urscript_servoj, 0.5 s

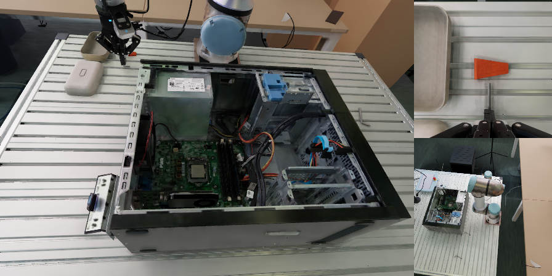R joints -7 -96 147 -141 -91 -97, 315 94 24, 0 0 -100, -100 0 0, 2. Camera 129 734 483, -12 -59 -80, -99 6 10
servoj([-0.1231, -1.6756, 2.5732, -2.4681, -1.5823, -1.6911])
rq_move(250)

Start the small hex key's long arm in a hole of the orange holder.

servoj([-0.1648, -1.6581, 2.5905, -2.5011, -1.5822, -1.7356])
rq_move(254)
